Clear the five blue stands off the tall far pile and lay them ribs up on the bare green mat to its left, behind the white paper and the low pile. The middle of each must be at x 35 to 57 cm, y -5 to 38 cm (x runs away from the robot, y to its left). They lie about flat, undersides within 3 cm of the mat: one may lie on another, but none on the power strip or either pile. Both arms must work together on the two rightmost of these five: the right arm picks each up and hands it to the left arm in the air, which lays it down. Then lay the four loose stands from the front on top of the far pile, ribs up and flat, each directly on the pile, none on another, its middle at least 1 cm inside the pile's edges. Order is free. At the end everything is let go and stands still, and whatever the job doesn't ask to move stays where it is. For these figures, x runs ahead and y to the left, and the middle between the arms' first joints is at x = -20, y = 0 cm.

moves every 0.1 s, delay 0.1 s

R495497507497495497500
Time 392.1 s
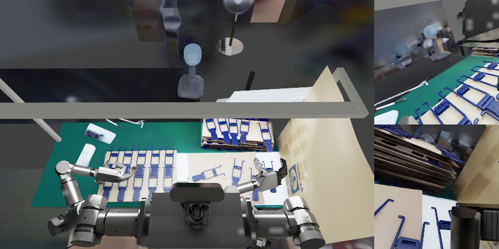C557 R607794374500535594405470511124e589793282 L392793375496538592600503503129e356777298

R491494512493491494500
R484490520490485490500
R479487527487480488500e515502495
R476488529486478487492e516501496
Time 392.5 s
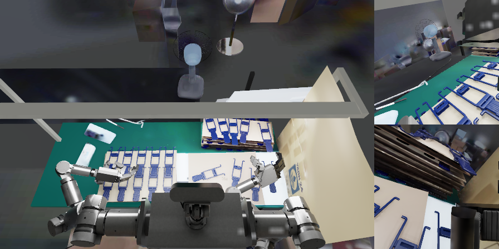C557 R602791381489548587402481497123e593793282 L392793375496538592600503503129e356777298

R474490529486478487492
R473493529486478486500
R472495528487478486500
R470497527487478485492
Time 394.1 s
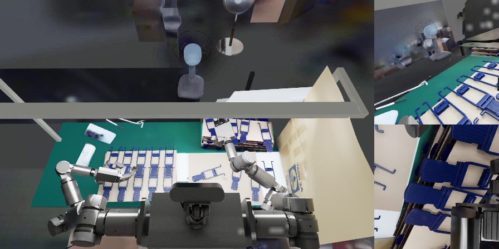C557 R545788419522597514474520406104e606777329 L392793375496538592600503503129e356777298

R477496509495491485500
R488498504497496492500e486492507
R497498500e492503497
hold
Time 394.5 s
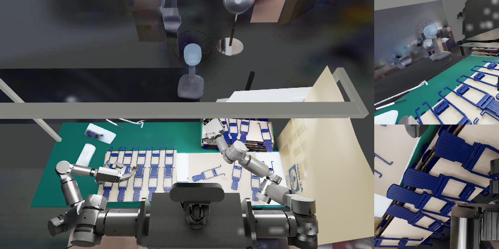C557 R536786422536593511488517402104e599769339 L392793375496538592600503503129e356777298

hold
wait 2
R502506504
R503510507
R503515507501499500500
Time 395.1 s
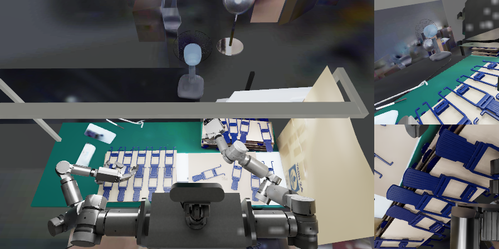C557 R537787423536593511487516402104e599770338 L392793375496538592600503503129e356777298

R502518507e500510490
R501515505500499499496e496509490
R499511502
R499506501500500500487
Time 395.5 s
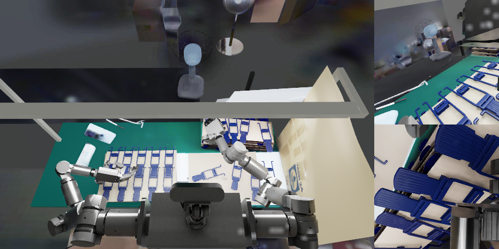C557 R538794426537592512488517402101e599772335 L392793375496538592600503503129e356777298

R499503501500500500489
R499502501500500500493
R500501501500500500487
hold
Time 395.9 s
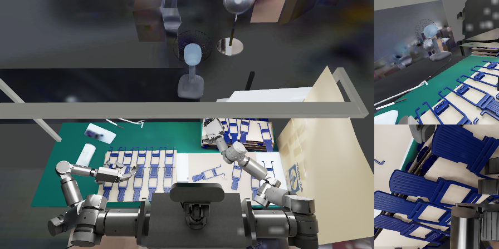C557 R537795426537592513489518402078e598773335 L392793375496538592600503503129e356777298

R500500500500500500505e497503497
Re497503497
hold
R500500500500500500505
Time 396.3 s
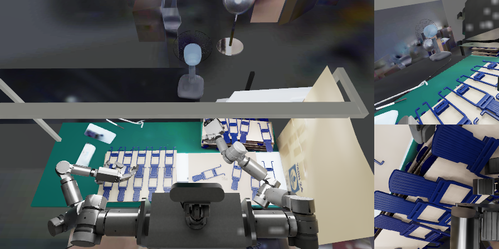C557 R537795426537592513489518402076e598773334 L392793375496538592600503503129e356777298

R500500500500500500505
R500500500500500500505
hold
hold
hold
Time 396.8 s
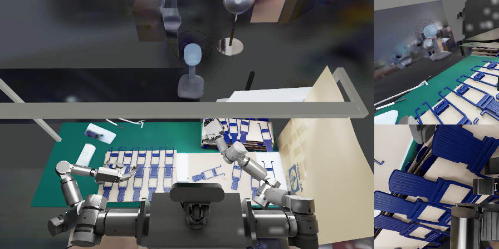C557 R537795426537592513489518402076e598773334 L392793375496538592600503503129e357777298

hold
R499495499 L510499506497497497491
R499490498 L519497513494494494491
R489485492501497501505 L531494523491491489495e509503510
R479482487502494501500 L540492529488488486492e515505513
R463486480502489500500 L543490532486486486492
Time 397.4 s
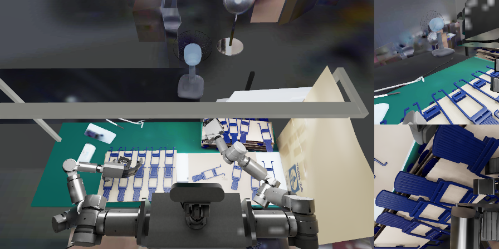C557 R535791424536592514491518402075e597773335 L402792381491550586599492515109e361779302

R451491474502485500500 L544488534486486486491
R445495470500483501500 L544487535486486486488
R444497469499484501500e479502495 L543487535485486487491
R446498471499485500500e475502493 L543487534485486488492
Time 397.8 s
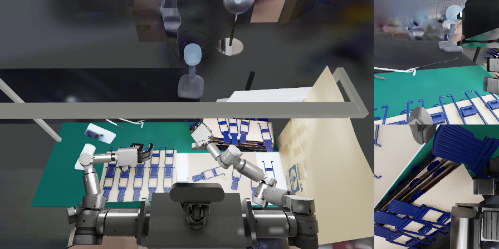C557 R514787413532592523512520403075e593772335 L420788395486571569590479539089e374782310

R446498471498485500500 L543486534485485488494
R461498479499489500500 L543487533484485488500
R476498487500493500500 L542489532483486489500
R489498495e488505490 L545490531482486490500
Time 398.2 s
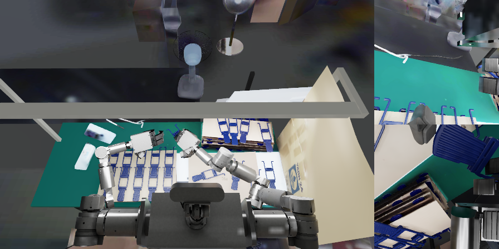C557 R494787402527593527531518406075e584771334 L439783409488588545574478563080e389782319

R497499499e490509487 L546491530482486490500
R498500498 L546494527483486490500
L548496526482486491500
L540497520485489493500
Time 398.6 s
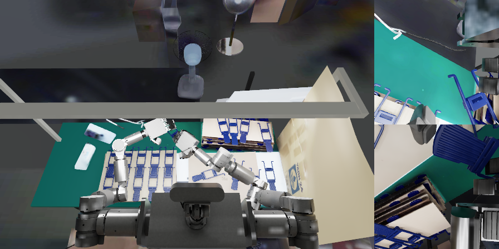C557 R493787401527592527532518407075e582773332 L458780421495599516556489582080e405779326

Re494505492 L532497516489492494500
Re494505491 L517500508494496497500
L505499502
hold
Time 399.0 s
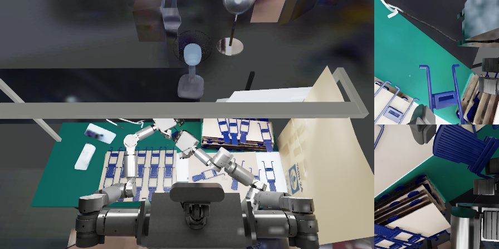C557 R493787401527592527532518407075e581774330 L470780426501600502547498588080e415774330

hold
hold
hold
hold
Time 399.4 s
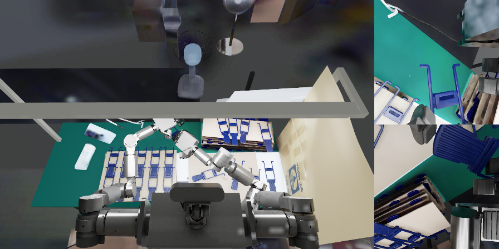C557 R493787402527592527532518407075e581774330 L470780426501600502547498588080e415774330

hold
hold
L498506500
L496512500
L496515501499500499500
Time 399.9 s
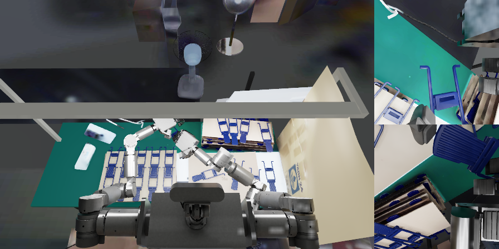C557 R493787402527592527532518407075e581774330 L469781426501600503548497588080e415774330

L496519501
L498515500499500500495
L500511499499500500495
L501506500500500500489
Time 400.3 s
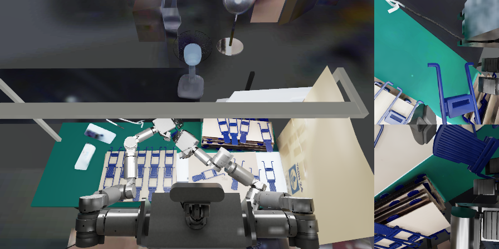C557 R493787402527592527532518407075e581774330 L468788426501600501548499588076e415776329

L502505499500500500489
L502503499500500500489
L501502500500500500487
L501501500500500500490
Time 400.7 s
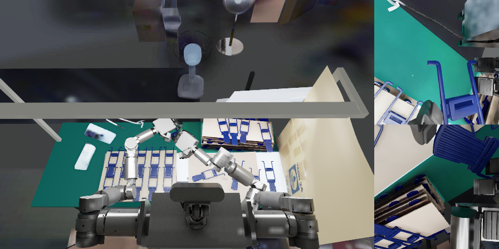C557 R493786401527592527533518407075e581774330 L468789426501600501548499588059e415776328

L500501500500500500491
L500500500500500500491
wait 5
R500500501500500500516
R499500502500500500515
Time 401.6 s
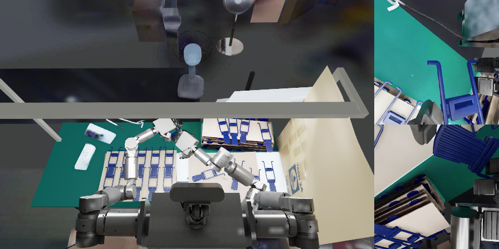C557 R493787401527592527532518407078e581774330 L468789426501600501548498588058e415776328

R499498502500500500520
R499497501500500500516
R502491498500501500512e495502495 L500502501499498500490
R505485496500501500507e495503495 L500504502498496501490
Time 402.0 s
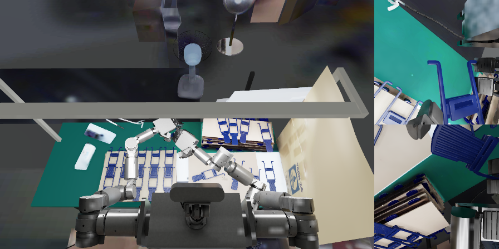C557 R493785402527592528532518407099e581774330 L468790426501600501547499588058e416776328

R520490498501503503500 L500512506495490503490
R535495501502505505500 L501520510492484505490
R550504508503507506500 L500527512492479507490
R558509514503509508500 L498530512493477508490
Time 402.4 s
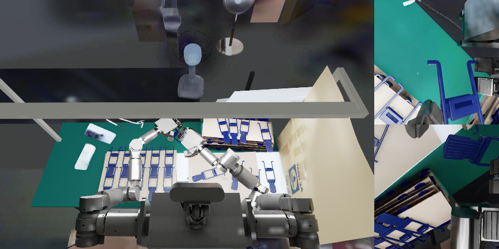C557 R503781402523593528526522406103e586778326 L468796429496600491529509595058e421776325

R563510516503510506500 L497534512496478507490
R563508516503510504500e547507490 L496536513498478507490
R562505516501510501500e546498502 L497538511500481505490
R564502517499510496500 L498537510502484503490
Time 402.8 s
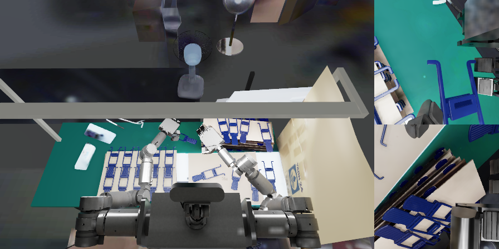C557 R529785408520594528510527404103e603784320 L467811435490598484496515599058e432774321

R559502516495510493500 L500536509502489500490
R555503515493510491500 L504534508502494498490
R538501510494507493500e522480521 L501528508502498498490
R524500506495505496500e518482519 L499524506
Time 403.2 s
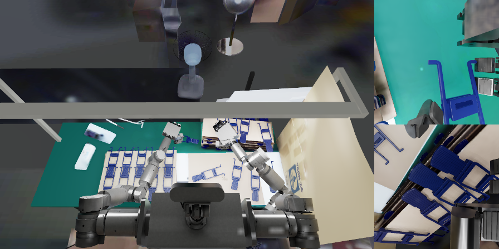C557 R553786414532593518498519402104e615779324 L469827438494599485483514597058e426773326

R511500504498502497500 L497516505
R503500501 L497510503
L499506502500500500514
L500503501
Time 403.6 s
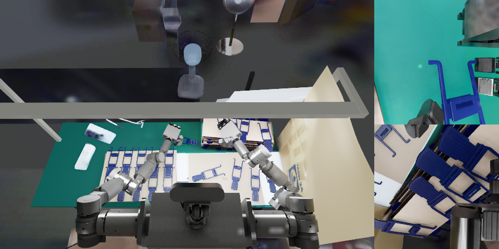C557 R558785416536592514495517402104e619775328 L468834439495599485483514597058e419767335

Re506494505 L500498502501500500519
Re507493506 L500498501500500500507
L500494501500500500515
L501489501500500500513
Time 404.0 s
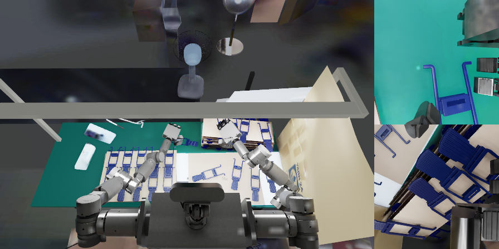C557 R557786415536592514496517401104e620774329 L468833440494599486483513598068e419766335

L501480500499500499506
L501472499
Re506493506 L501475498
Re507493506 L502481497
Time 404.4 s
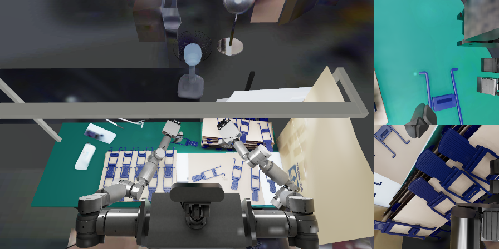C557 R557786415535593514496517401104e621774330 L468823441493599487483512598076e425771328

L502491498
L502498499
hold
hold
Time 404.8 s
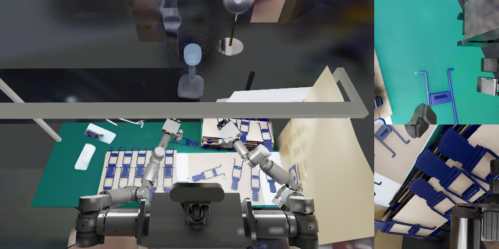C557 R557785416535592515496517402104e622773331 L469819440495599486483513598076e432772324

hold
hold
hold
hold
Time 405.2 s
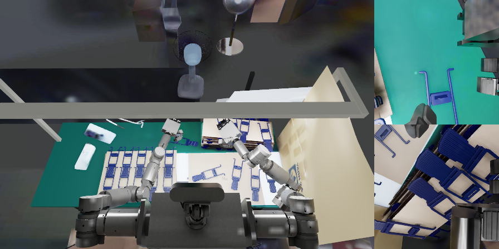C557 R557785415535592514496517402104e622772331 L469819440495599486483513598076e432772324

R500505504
R500510508
R500515509500499501500
R499517509
R499515506e505497502
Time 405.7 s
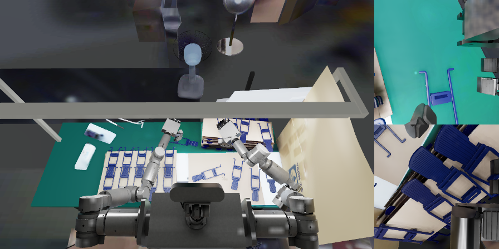C557 R557790419535593514496517401104e623772331 L469819440495599486483513598076e432772324

R499512503e505496503
R500507502500500499485
R499504501500500500485
R498502501500500500493
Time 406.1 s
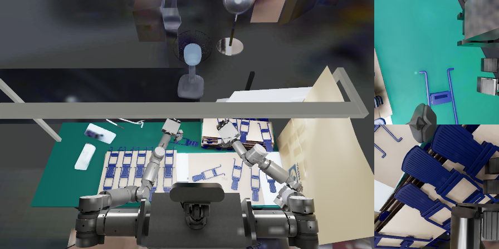C557 R557794420535593515497517402086e623772331 L469819440495599486483513598076e432772324

R499501501500500500487
hold
hold
hold
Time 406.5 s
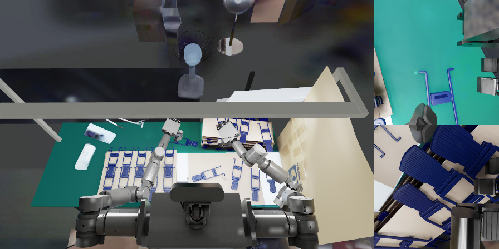C557 R557794421535592515496517402077e623772331 L469819440495599486483513598076e432772324

Re503497502
Re503497502
hold
hold
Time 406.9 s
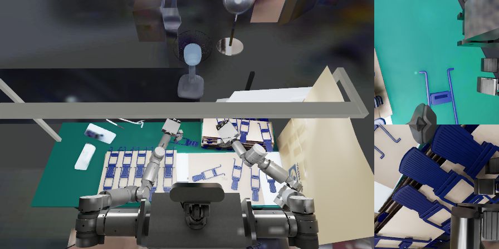C557 R556794421534593515497517402076e623771331 L469819440495599486483513598076e432772324

hold
R499495499 L503492501502505500500
R499489498 L507483502503510499500
R489485493500498500500 L511470503504516498500
R478483489501497500500 L515460504505521497500
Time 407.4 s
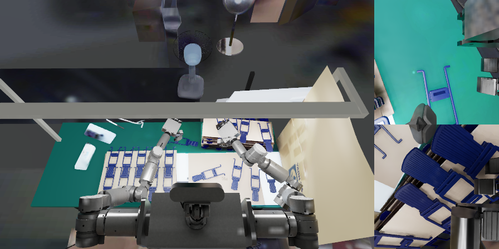C557 R556792420535593515497517401076e622771332 L471814440495599488493511599076e428772326

R460487483502495501500 L515455502505522496500
R447491477502492501500 L515452500505522495500
R442495474502489501500 L517454496504522496500
R441498473502487502500 L519457491503523496500
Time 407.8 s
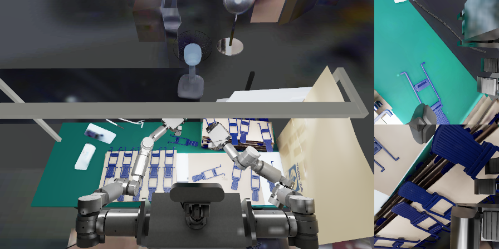C557 R538787412532592520506519402076e614772334 L478795440498600497526504596076e419769333

R443500473500486501500e473508496 L522465484503524498500
R445500475499485500500e473505498 L525472479503525498500
R461500482498490501500 L522483479502522499500
R477499489498494500500 L520489480502518500500
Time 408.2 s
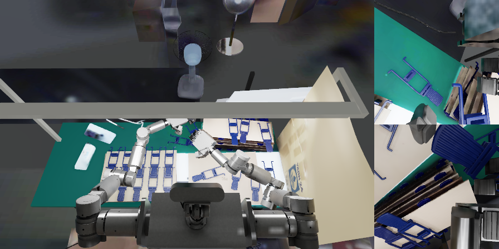C557 R515787401527593526525519405076e603775333 L487783433501600501559499581077e416761341

R489499495500497499500 L512494488501511500500
R497499499e493508491 L505497495500504500500
Re494508490 L502499499
hold
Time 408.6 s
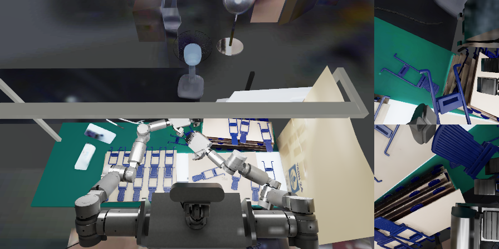C557 R511787400528592527529519406076e600775333 L492781428501600502569498572077e417757345

hold
hold
hold
hold
